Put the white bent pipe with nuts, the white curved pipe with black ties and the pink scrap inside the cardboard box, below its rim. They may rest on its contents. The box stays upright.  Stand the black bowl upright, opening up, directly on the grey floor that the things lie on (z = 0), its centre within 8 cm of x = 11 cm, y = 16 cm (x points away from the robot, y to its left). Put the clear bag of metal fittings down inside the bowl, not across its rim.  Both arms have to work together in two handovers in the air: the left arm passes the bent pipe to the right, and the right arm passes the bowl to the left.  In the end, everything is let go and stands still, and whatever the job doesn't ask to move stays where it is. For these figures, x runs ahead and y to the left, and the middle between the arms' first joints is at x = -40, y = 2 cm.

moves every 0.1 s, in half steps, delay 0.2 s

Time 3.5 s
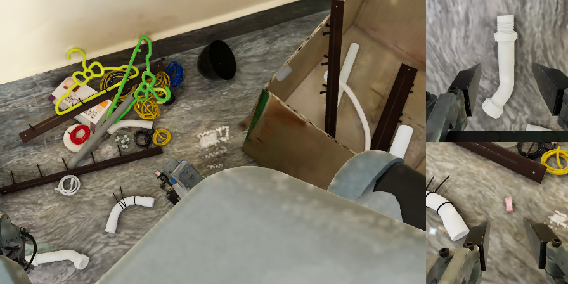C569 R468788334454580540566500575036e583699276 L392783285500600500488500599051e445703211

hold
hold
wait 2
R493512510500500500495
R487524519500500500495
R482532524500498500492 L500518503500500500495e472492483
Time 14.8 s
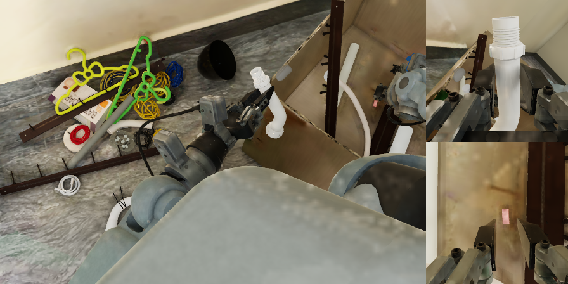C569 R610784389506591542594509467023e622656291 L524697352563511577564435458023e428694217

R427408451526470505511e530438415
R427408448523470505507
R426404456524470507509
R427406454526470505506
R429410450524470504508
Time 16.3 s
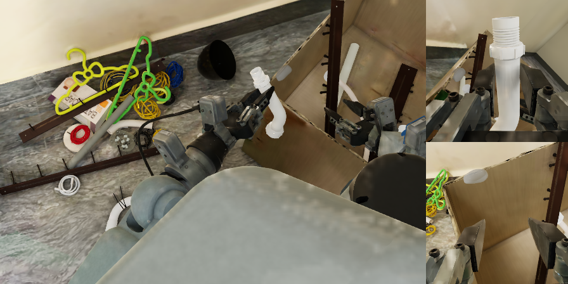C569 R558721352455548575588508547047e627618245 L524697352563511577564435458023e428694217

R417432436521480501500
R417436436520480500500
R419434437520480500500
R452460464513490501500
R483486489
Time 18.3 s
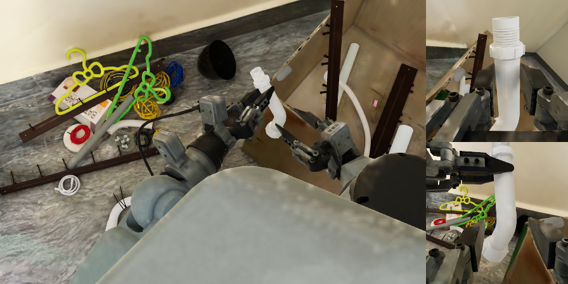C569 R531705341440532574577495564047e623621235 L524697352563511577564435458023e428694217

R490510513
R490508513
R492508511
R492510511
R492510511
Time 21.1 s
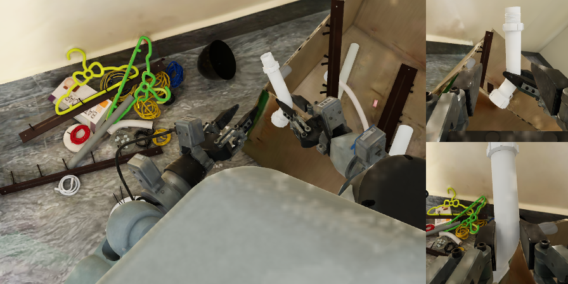C569 R533705355448536577583500556023e625629242 L511698340559514579565434463050e421692202

R546492556492518503490 L439518477489476497500
R547494555492516503490 L438516478489476497500e511504440
R553506552493516501490 L439518477489476497500
R557512547493518501490e497524503 L436518477489476497500
R558520543493518501490 L436518477487478499500
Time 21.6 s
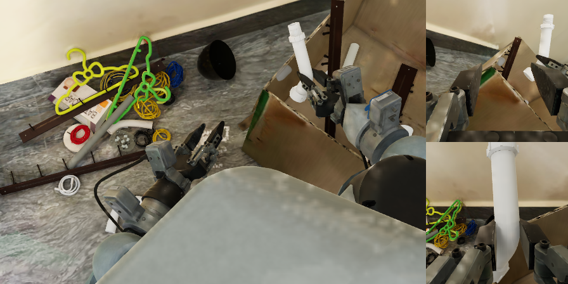C569 R545705368459542581590506542023e626630244 L495703334542522588570430484050e420691188

R560522542493516501490 L436518477487478499500
R561528538492516500490 L438518478489476497500
R561528538492514500490 L438520478489476497500e515500459
R560528536493514501490 L438520475487478499500
R560530536493516501490 L436520474489478500500
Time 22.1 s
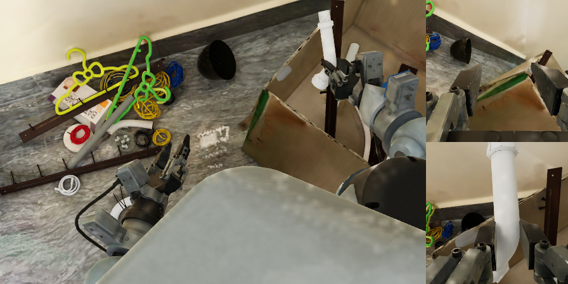C569 R560711377470548582595511528023e626635246 L479709329524532592570429507050e421689177

R558530535492516500490 L436518474490478499500
R560530536492514500490 L437520472490478499500
R561528538493514501490e497528511 L437520472489478500500
R563530536493516501490e496532513 L440522470487480499500
R560528536493516501490 L440520470490482499500e512496470
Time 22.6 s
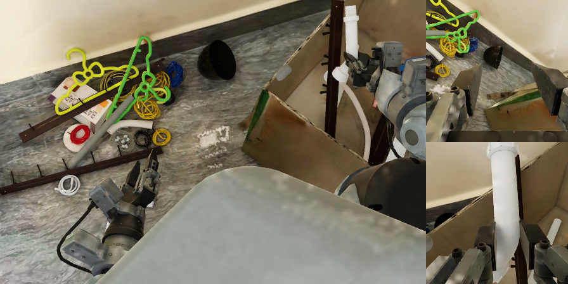C569 R574719385480554582598513515023e626639250 L463714322506542591567431528050e423688169

R560530536490516502490 L437520470489480500500e514496469
R560532536490516502490 L439522465489480500500
R558532535490516502490 L440518467492482500500
R558538532489518503490 L440522464489482500500
R557540533489520503490 L440522464489482500500
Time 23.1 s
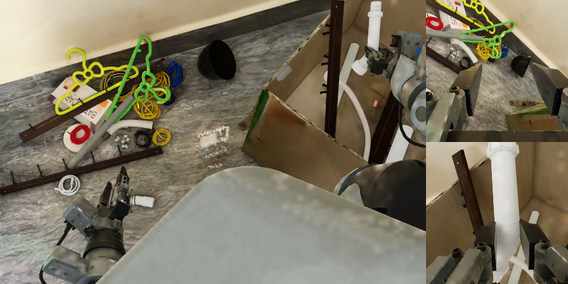C569 R589727393490561579599516500023e626646256 L448720314492550586560434544050e424686163

R553544532487520504490 L442520465490484502500
R547548529487520504490 L442522462490484502500
R544556524484522504490e488544535 L442522462490484502500e507490476
R538560521482524507490 L443522461489484500500e510490476
R528564519482526510490 L442524460489484500496
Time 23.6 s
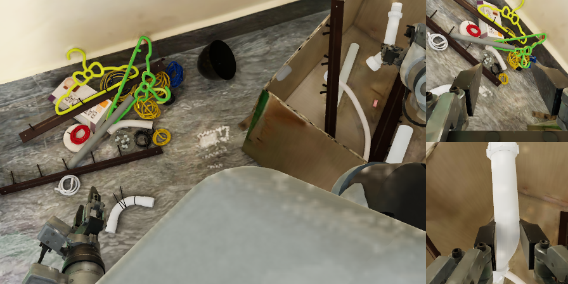C569 R602739400501570572596519480023e625653265 L433726304479558579553439559050e424682158

R524566518480526509490 L442522460490486502500
R516572510479526510490 L442522460490484502500
R509572508477526512490 L439524460490484502500
R504576504477526512490 L440524461490484502500
R503574506477526512490 L439524460489484500500
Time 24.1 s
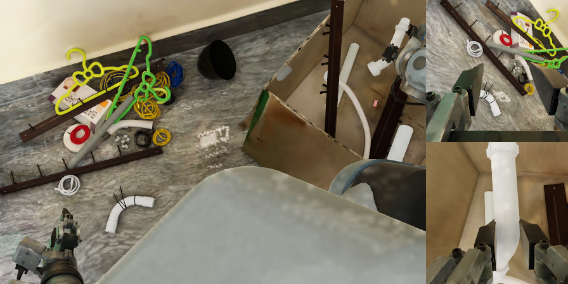C569 R607756402509582556587521455023e620664277 L419731295470565570545445570047e424679153

R501574501477528512490 L442524460489484500500
R501574504477528512490 L439522460490484502500e508498489
R500574503477526512490e467526568 L447522465492486500500e510500490
R503574503477526512490e464522571 L453520468492488500500
R506546503486516506490 L473510482496492501500
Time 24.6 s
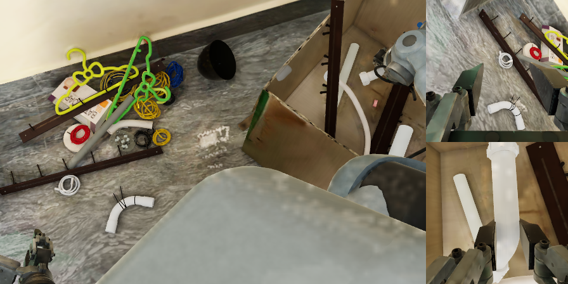C569 R608774403511593536571518432023e612673290 L405737285461570559535452580047e424677151

R501542501490512504490 L489504492
R500544500490512504490
R500546500490510504490
R500538503494506503490
R499530504e489498526
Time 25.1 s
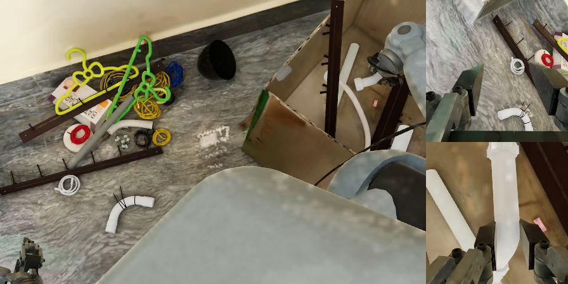C569 R609785403510596525561514422023e606677300 L402738283459571557533454582047e424676150

R499524501e495496520
R503520500
R500518500497500500490
R497516503
R497514503
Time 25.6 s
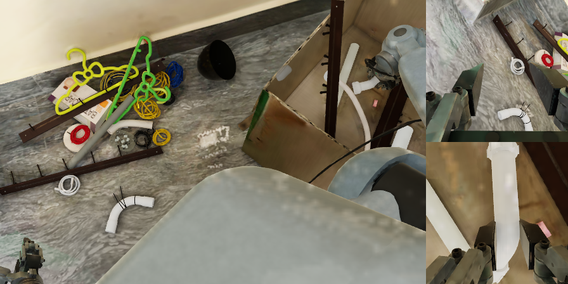C569 R609791403510597524560513421023e604678304 L402739283459571557533453582047e424676150

R497514503
R497508500500500500522
R496502499500500500522
R496500499499500501519e506490506
R496502499499500501507e504490507
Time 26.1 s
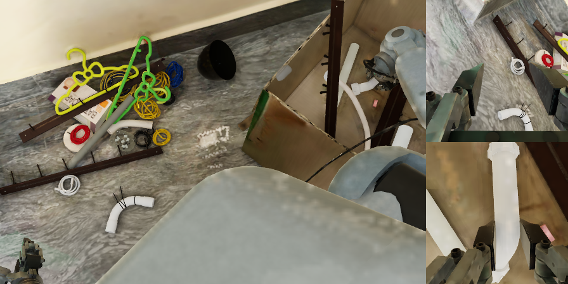C569 R609793404510597524559513421037e602678306 L402739283459571557533453582047e424676150

hold
hold
hold
hold
R497480494
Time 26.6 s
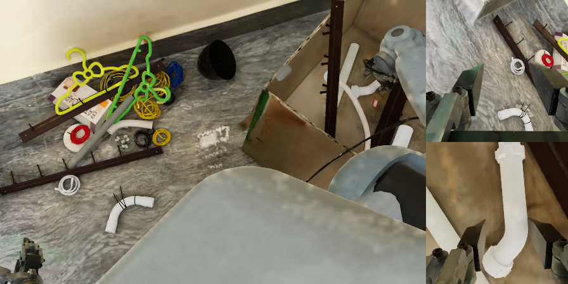C569 R609793404510597523559513421043e603677306 L402739283459571557533454582047e424676150

R496458493
R483430478503496500500
R467414462504494501500
R453414440503492503500
R443420430503492506500
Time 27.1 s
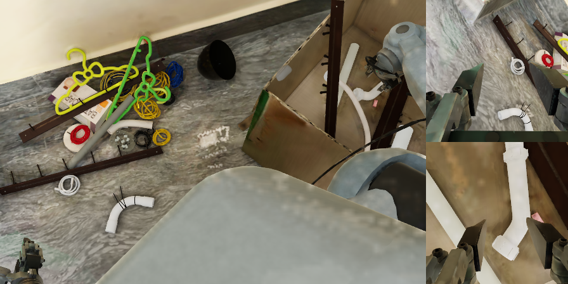C569 R606782399509597524560514421043e609673298 L402739283459571557533453582047e424676150

R438422426503492506500
R440420427504492504500
R438420429504490504500
R438420426504490504500
R437420427503490506500
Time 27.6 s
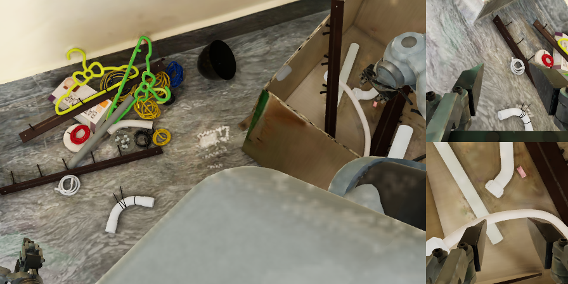C569 R593763381504596526563517425043e618667279 L402739283459571557533454582047e424676150

R434418430503490506500
R431416439504488507500
R424418443504486507500
R420418450504482507500
R415416456504480510500
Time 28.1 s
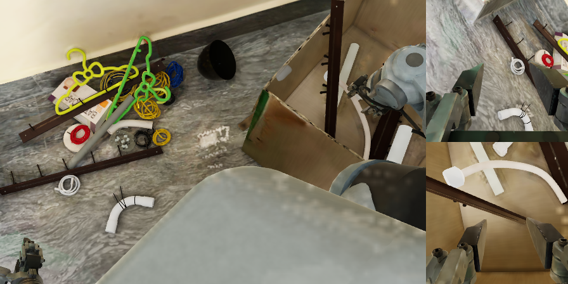C569 R578744364497596528569522431043e622661264 L402739283459571557533454582047e424676150

R415416464504478510500
R413418471506478508500e520462508
R416428477504478507500e521460524
R421440478504478507500
R429456481503482506500
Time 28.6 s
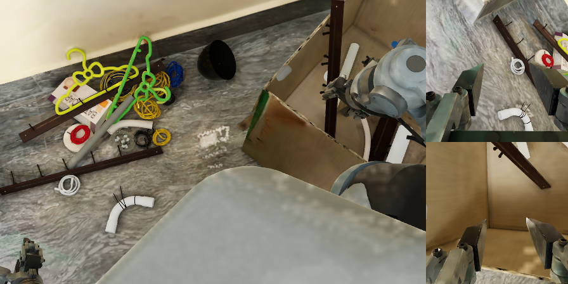C569 R557725356485594530577530444043e624655262 L402739283459571557533454582047e424676150

R430466480503486506500e515476537
R428478480503488506500e515472545
R429488472499486504500
R428500471499488504500
R428506474500490503500
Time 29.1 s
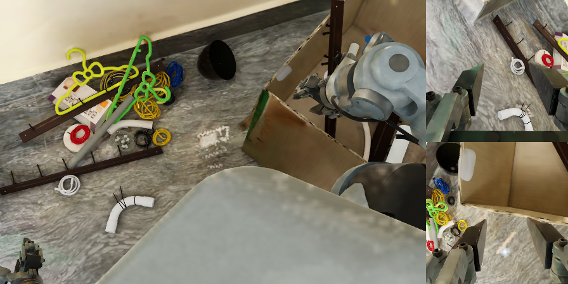C569 R540717351477593529582535454043e627650271 L402739283459571557533454582047e424676150

R428518471500492503500e501492568
R430524471500494503500e499488575
R436534468
R436538468
R437540467
